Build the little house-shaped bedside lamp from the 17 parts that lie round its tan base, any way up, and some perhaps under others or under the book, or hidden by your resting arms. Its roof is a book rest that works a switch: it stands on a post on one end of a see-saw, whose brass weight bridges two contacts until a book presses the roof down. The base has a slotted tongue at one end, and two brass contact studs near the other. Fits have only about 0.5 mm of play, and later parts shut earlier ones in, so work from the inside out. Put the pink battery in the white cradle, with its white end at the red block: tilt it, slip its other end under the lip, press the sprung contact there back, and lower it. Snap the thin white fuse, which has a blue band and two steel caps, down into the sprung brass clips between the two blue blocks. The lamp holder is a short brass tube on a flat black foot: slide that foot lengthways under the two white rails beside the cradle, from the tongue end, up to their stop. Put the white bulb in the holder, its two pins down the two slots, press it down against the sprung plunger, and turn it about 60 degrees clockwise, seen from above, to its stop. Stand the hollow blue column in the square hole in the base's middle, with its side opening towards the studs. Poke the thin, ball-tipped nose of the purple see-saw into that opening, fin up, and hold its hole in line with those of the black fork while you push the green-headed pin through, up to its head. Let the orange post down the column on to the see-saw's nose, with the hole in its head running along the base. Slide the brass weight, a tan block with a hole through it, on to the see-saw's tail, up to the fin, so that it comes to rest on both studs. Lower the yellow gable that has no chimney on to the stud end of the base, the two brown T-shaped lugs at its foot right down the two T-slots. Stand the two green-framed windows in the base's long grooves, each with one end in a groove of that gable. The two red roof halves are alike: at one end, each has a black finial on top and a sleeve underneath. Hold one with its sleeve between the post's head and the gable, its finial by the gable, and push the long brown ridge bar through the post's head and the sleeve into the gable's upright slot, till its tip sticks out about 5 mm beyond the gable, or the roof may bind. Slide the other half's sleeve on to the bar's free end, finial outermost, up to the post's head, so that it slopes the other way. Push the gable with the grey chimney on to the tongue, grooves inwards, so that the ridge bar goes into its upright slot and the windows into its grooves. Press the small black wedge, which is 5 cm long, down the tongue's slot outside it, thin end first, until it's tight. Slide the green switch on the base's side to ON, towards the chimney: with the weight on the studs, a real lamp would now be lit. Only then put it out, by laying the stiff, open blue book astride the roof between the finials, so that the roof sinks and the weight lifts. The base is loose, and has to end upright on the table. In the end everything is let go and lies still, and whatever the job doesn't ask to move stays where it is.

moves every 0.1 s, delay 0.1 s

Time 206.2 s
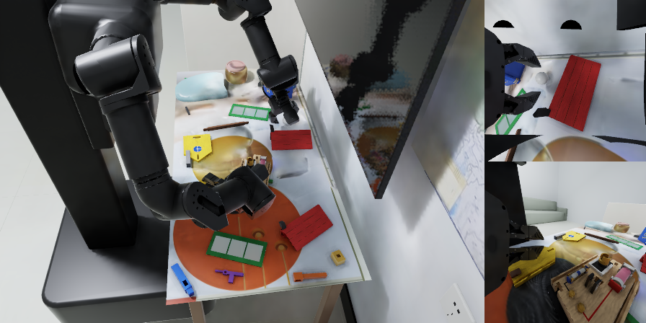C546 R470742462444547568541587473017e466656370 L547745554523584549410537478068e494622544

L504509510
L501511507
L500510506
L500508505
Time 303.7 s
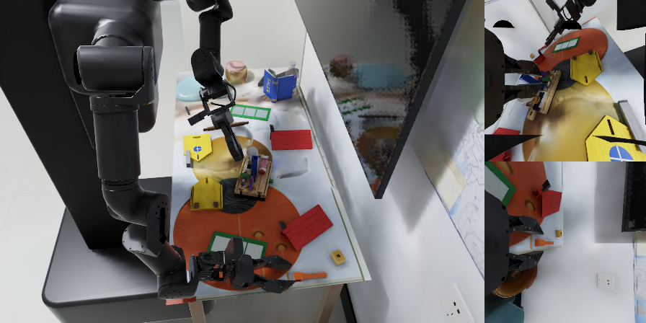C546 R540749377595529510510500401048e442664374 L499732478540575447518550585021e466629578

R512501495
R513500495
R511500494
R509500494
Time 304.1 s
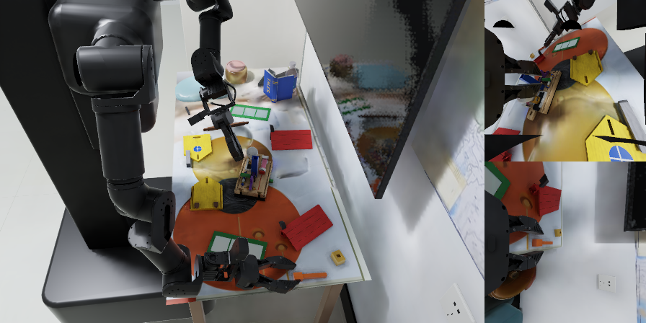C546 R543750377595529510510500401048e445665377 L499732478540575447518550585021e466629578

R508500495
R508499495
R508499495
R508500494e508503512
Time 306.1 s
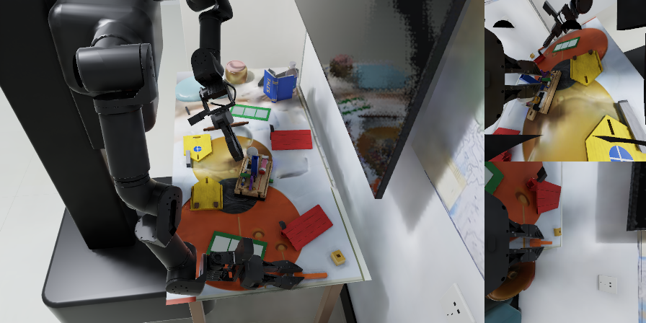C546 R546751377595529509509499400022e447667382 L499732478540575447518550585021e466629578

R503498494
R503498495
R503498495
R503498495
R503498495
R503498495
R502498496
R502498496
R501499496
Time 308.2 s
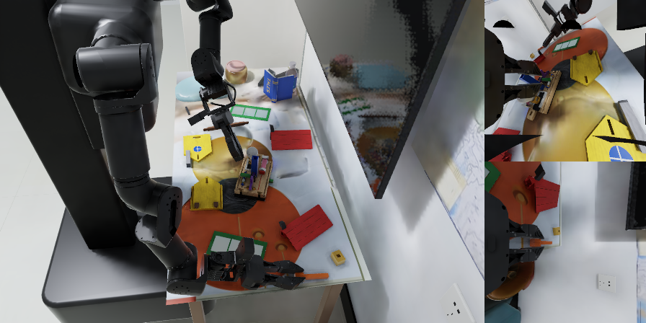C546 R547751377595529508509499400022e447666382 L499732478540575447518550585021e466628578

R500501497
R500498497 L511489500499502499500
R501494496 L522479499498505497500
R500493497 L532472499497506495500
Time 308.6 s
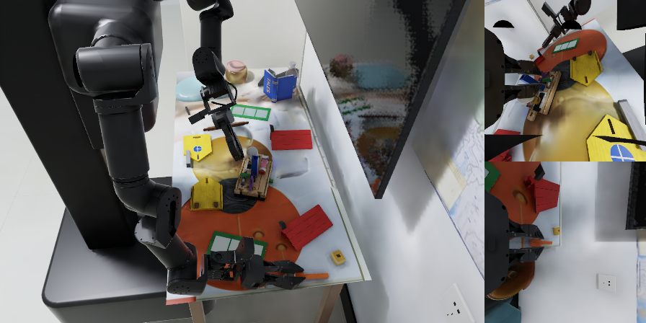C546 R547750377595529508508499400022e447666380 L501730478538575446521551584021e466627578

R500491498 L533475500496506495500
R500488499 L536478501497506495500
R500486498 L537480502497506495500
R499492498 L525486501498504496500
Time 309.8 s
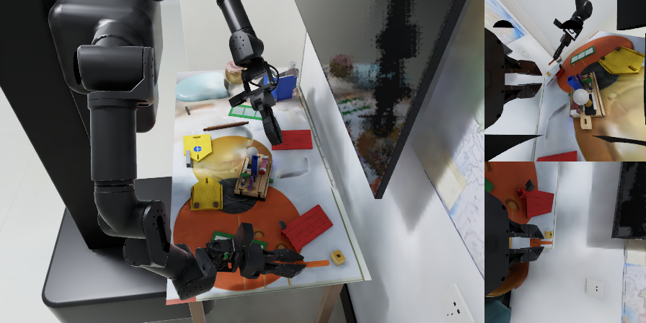C546 R545737380595530513515492401022e444653357 L533710476532559426550556566021e475615576

R497494508495494500490 L525496503499504497500
R496493512491492501490 L530496500497507496500
R497490511490491501490 L537494501497507494500
R497488516490489500490 L522498502498503497500
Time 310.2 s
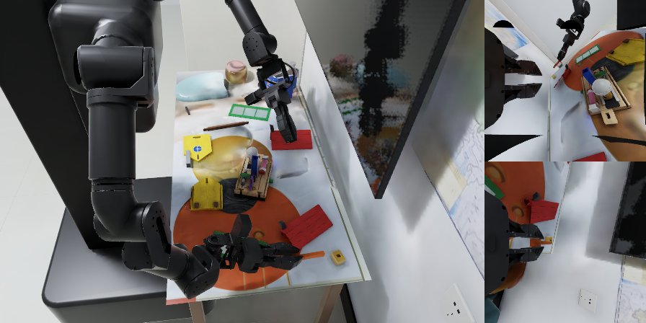C546 R543735385592533519526483405022e445648351 L545707476528554421559555559021e481613571

R496488519487488500490e502481483 L507501502
R496487521486487500490
R495486520487487500490
R495487519487487501490
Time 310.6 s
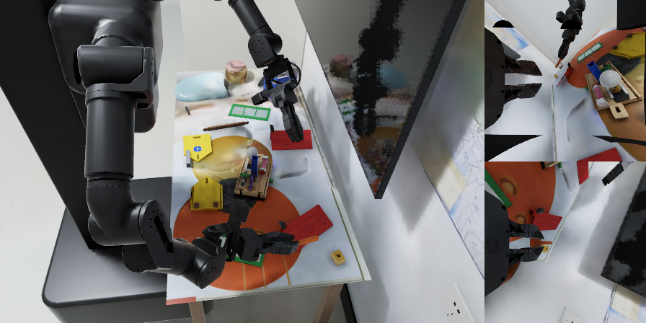C546 R540730395587539531545465418022e447639344 L548707476528553420561555557021e482613569

R496487521487487501490
R496487521487486500490
R495487522487486500490
R496488521486487500490
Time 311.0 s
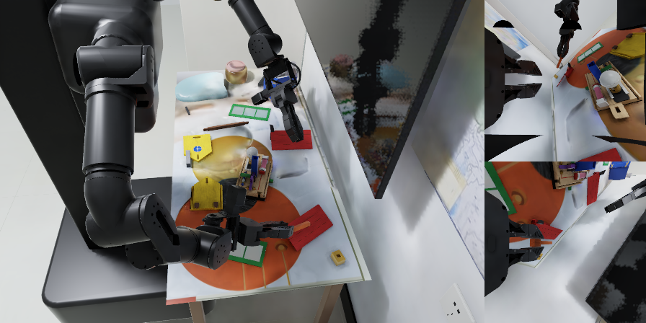C546 R537727404580546538559454434022e450632339 L548707476528553420561555557021e482613569

R497487522487487500490
R496487522487487500490
R496487521487487500490
R496487522487486500490
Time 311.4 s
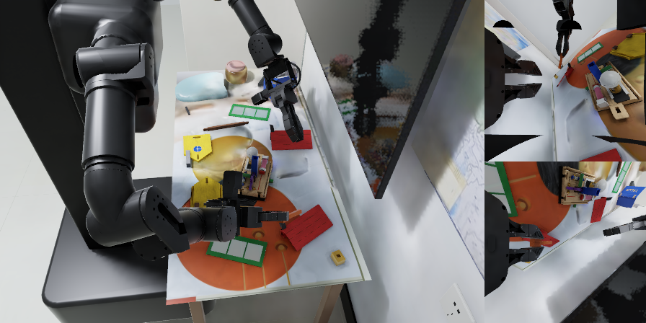C546 R532723414570557544572443460022e453625337 L548707476528553420561555557021e482613569

R497487522487486499490
R498487522487487499490
R497488522487487500490
R497487522488487500490
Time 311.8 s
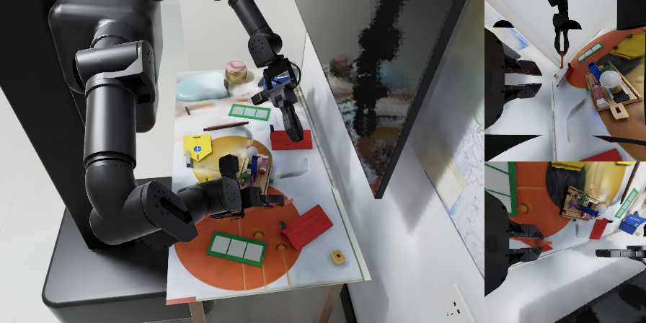C546 R530720422561565545577439484022e455623336 L548707476528553420561555557021e482613569

R497487522488487500490
R497487523487487499490
R497487524488487499490e505514508
R496488525488487500490e507516510
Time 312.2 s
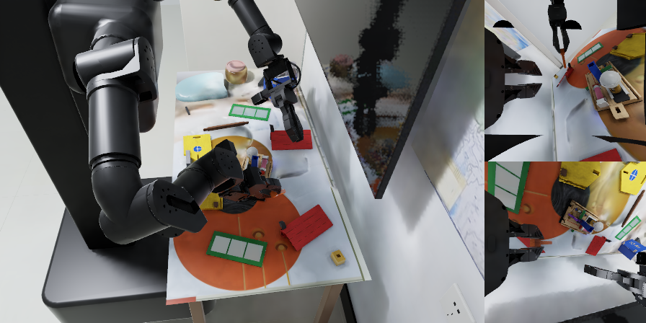C546 R526717431551575543579439512022e458625338 L548707476528553420561555557021e482613569

R497489523488488500490
R497489524488487500490
R497489524488487499490
R498489524488487499490
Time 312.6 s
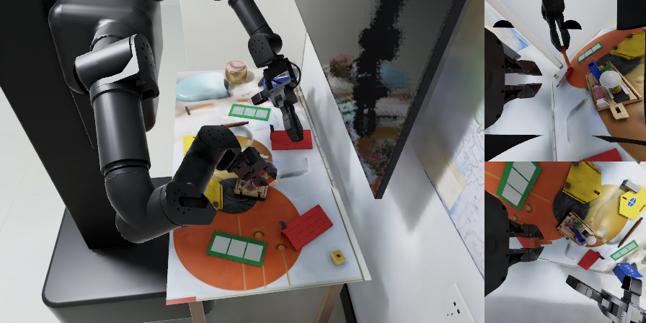C546 R523714441542583536575446538022e463631343 L548707476528553420561555557021e482613569

R497489525488487500490
R498489524488487500490
R498490524488487499490
R499490524488487499490
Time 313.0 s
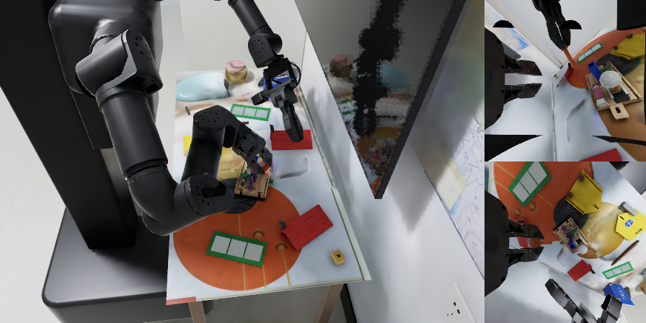C546 R519711450534590528565456562022e472636352 L548707476528553420561555557021e482613569

R498491524487487500490
R499490524487486499490
R499490525488486499490
R499491524488487499490e524504535
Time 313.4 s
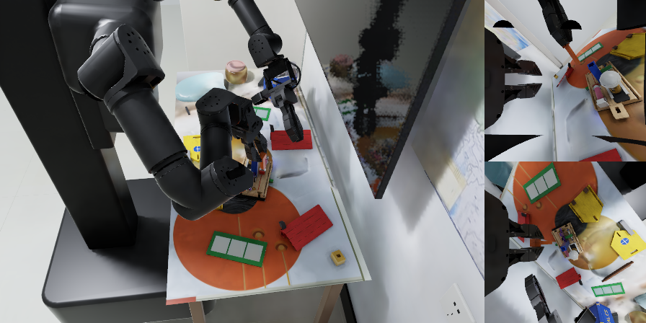C546 R515708460528595514549473583022e484639365 L548707476528553420561555557021e482613569

R499491524488487499490e524502537
R501494515493493500490
R502495513494494500490
R499497512492492500490
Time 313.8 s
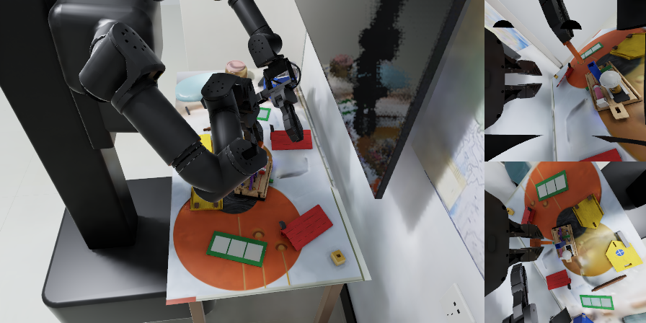C546 R514705467526596506538484591022e491640376 L548707476528553420561555557021e482613569

R500495515493492499490
R502497508495496499490e517486516
R502499507496496500490e517484514
R503499506496496499490
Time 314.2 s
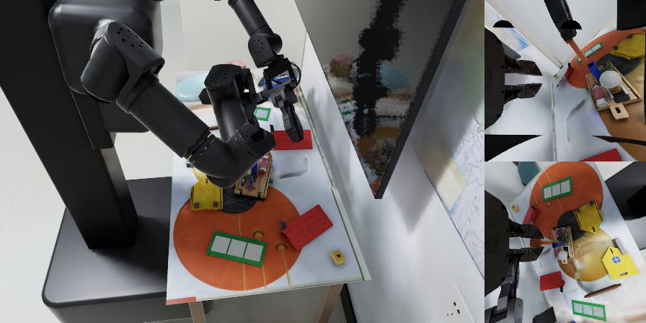C546 R512705472525597499529493596022e497637384 L548707476528553420561555557021e482613569

R503499507496496499490
R501500506496496500490e512487514
R502499506496497500490e514484515
R504498505496497499490
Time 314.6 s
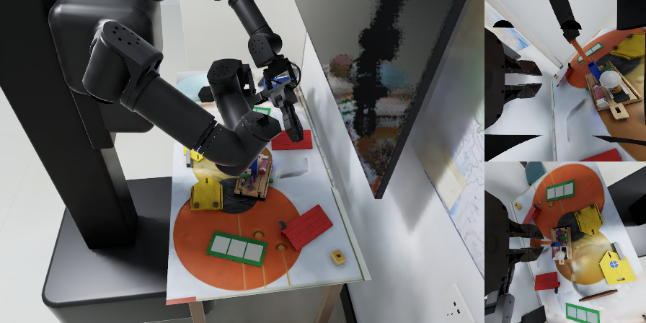C546 R511705474524597496524498597022e501634389 L548707476528553420561555557021e482613569

R503499505497497499490
R503499502
R503499500e505492503
R503500499e505492502
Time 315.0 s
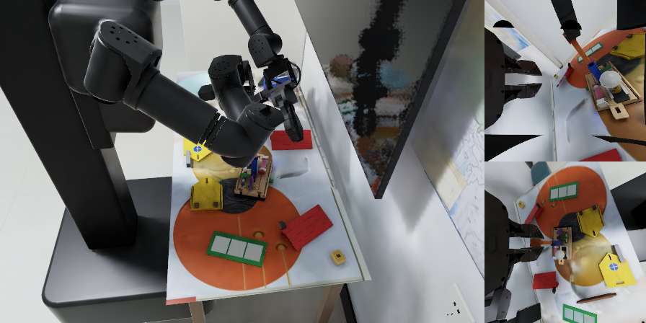C546 R511705476525597494520501598022e503631393 L548707476528553420561555557021e482613569

R504498500
R503499500
R502499500
R502499500
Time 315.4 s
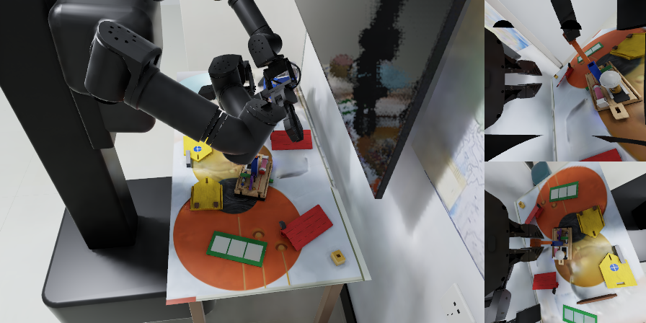C546 R512705476525596494520501598022e504630393 L548707476528553420561555557021e482613569

R502499500
R503499500
R503499500
R503499500
R502499500
R502499500
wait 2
R501501501
R499502503
R498502503
R498503501e506489504
R499504499e507486504
R502501499
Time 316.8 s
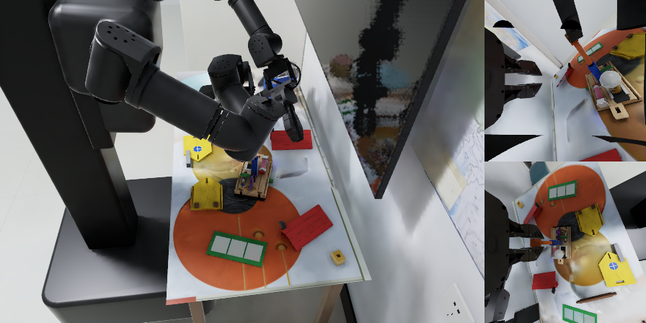C546 R511706476525597494521501598022e505628395 L548707476528553420561555557021e482613569

hold
hold
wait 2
R499501500501499501490
R498502500
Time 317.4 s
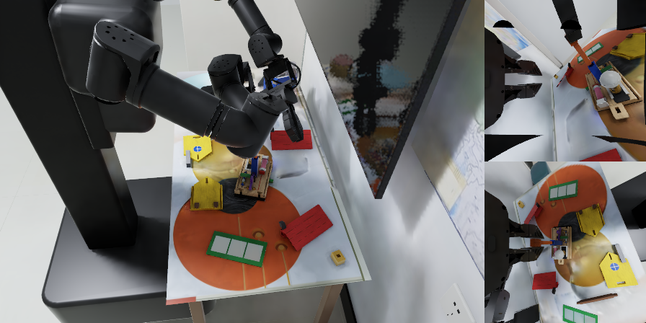C546 R511706476525597494520501598022e506626395 L548707476528553420561555557021e482613569

R499502499
R499503500e504492503
R499504500e505490504
R501502500
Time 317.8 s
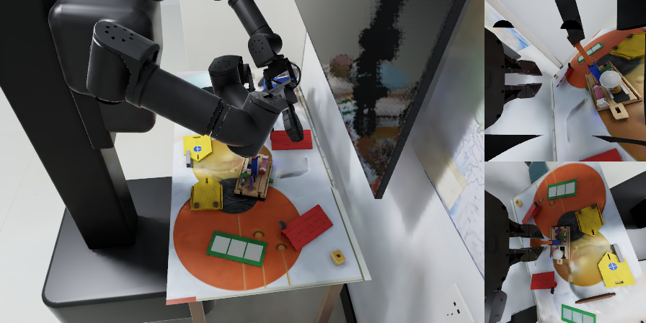C546 R511707476524597495520500598022e507625395 L548707476528553420561555557021e482613569

R500502500
R500503499
R500503499
R500504500e502495503
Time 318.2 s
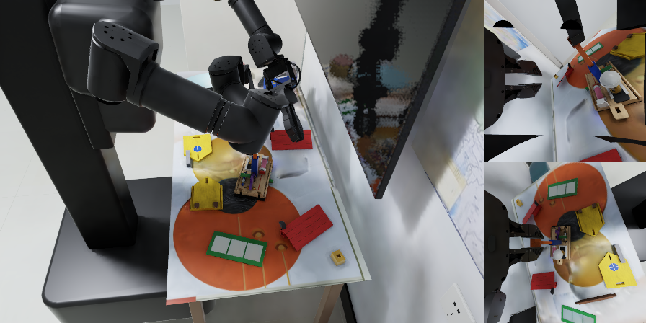C546 R511708476525597495520500598022e507624396 L548707476528553420561555557021e482613569

R499503500e502495503
hold
hold
hold
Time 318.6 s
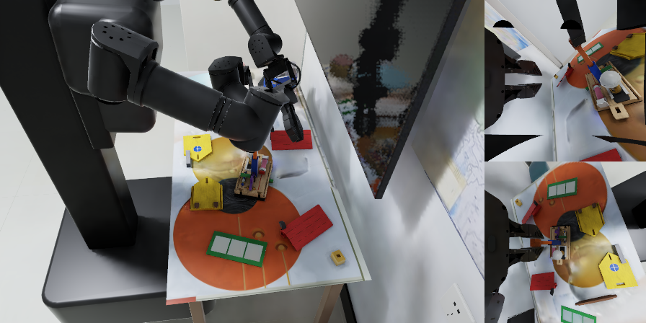C546 R511709476525597495520500598022e508623397 L548707476528553420561555557021e482613569

hold
R500502500
R500505500
R500507500500499500490
R499507500
R499510499
R499513500
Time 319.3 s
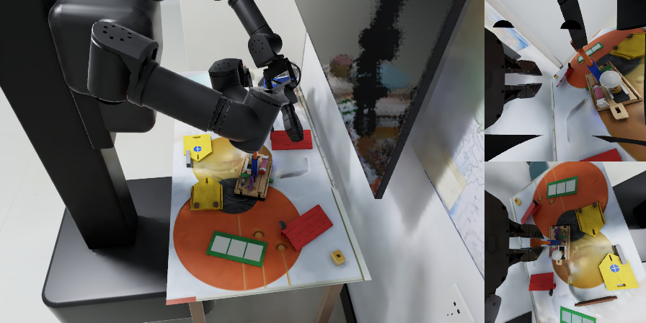C546 R511711476525597495519500598022e507624397 L548707476528553420561555557021e482613569

R499515499
R499515500
R499515499
R499515500
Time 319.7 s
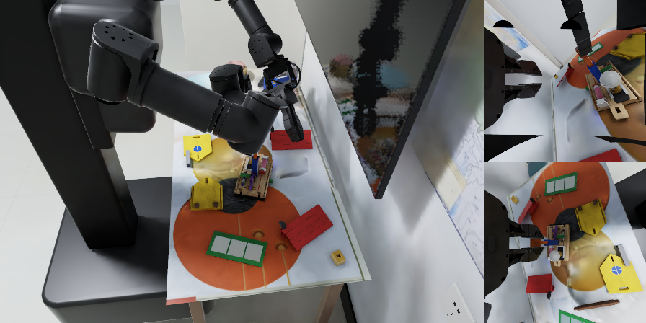C546 R511717476525597495519500598022e506626398 L548707476528553420561555557021e482613569

R499509500
R499508500
R500509500
R499509499
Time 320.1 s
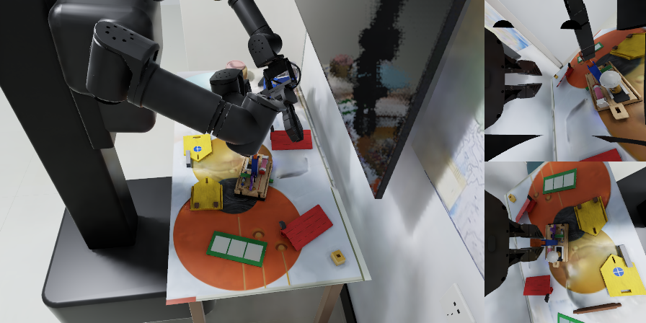C546 R511720476525597495519500598022e506628398 L548707476528552420561555557021e482613569

R499506500
R499506500
R499506500
R499507500
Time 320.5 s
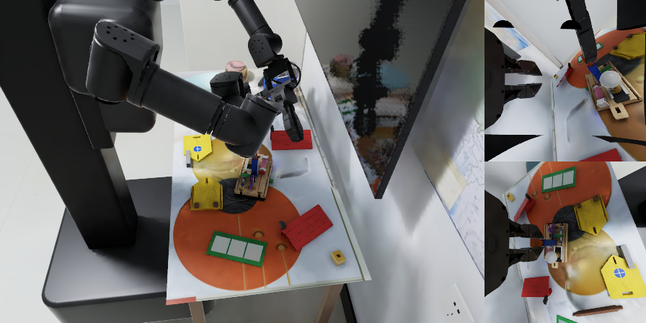C546 R511723476525597495519500598022e505629398 L548707476528552420561555557021e482613569

R499507500e495509498
R499505500e495508498
R499503500
hold
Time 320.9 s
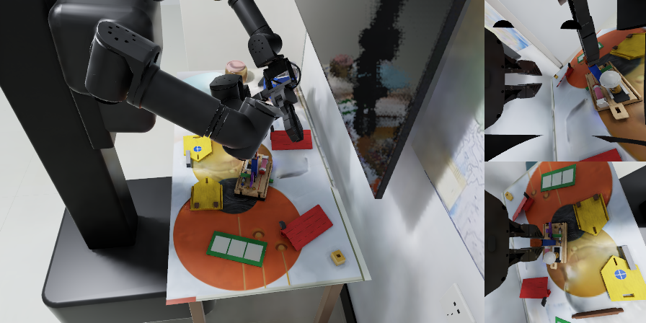C546 R511725476525597495519500598022e504631398 L548707476528552420561555557021e482613569

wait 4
R500500499500500500515
R500500499500500500515
R500500500500500500513
R500500500500500500506
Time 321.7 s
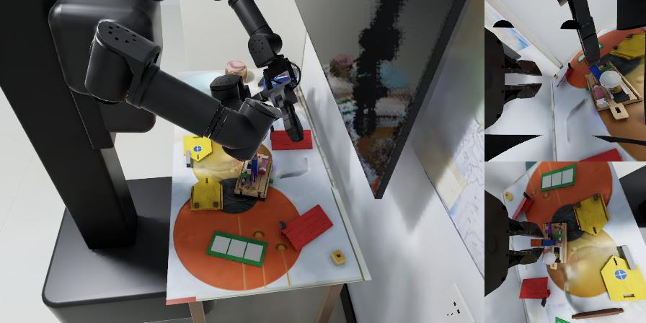C546 R511725476525597495519500598032e504631398 L548707476528552420561555557021e482613569

hold
hold
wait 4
R499495500
R498491501
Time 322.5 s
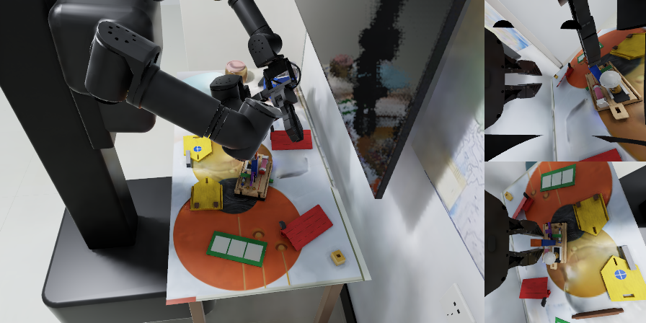C546 R510725476525597495519500598036e504631398 L548707476528552420561555557021e482613569

R498484501
R497478501
R495470502
R494465503
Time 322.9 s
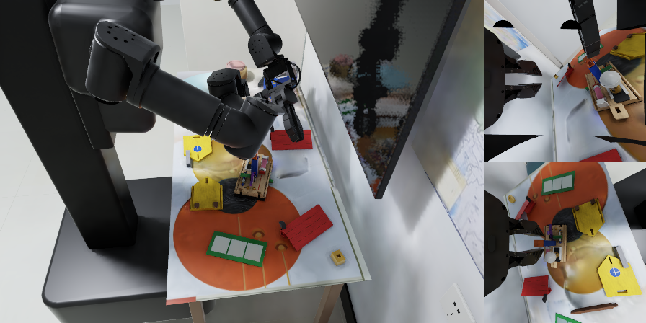C546 R508718476524597494519501598036e505629397 L548707476528552420561555557021e482613569

R506479491501498497527
R518494477501496495527
R521502467499496495520
R520504469500496495507
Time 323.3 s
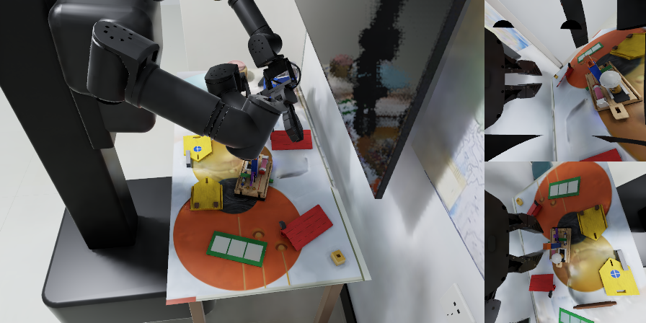C546 R511711471529596497515499599058e506624391 L548707476528552420561555557021e482613569

R521507470500495495500
R521509468499496495500
R514505480499498497500
R513505480499498497500
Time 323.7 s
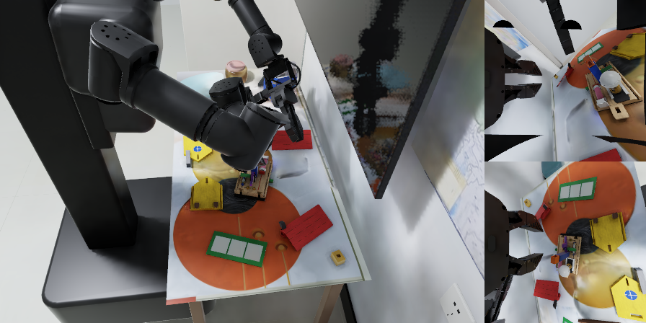C546 R519714460535594499509498600061e504620379 L548707476528552420561555557021e482613569

R518507476500496495500
R521510467500496495500
R513506479500498497500
R514506479499498497500
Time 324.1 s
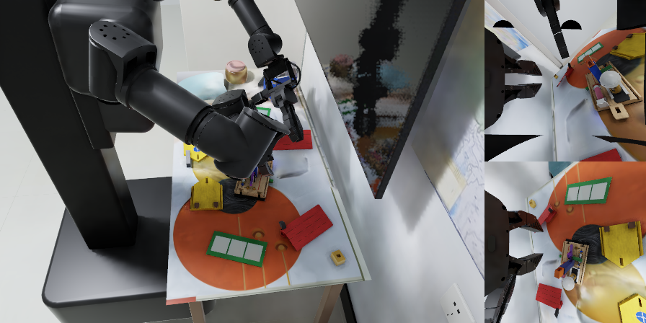C546 R525717452540591502503497600061e502618371 L548707476528552420561555557021e482613569

R518508477500496496500
R523510467499497495500e486497476
R514506479499499497500e490501484
R512508479500499497500
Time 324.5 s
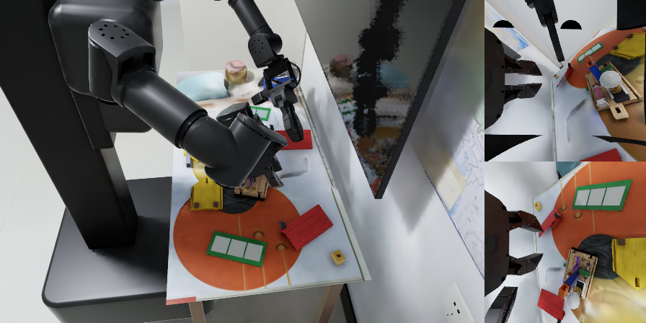C546 R533720442545589503498497600061e498616364 L548707476528552420561555557021e482613569

R517509477501496496500
R520512466499496496500
R514506479499498497500
R514507479499499497500
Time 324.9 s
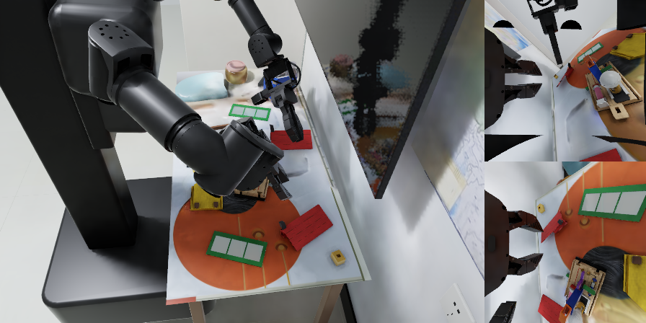C546 R538723434549587507493496600061e495615359 L548707476528552420561555557021e482613569

R518509477500496495500
R521511467499496495500
R512507479499498498500
R514507479499499497500
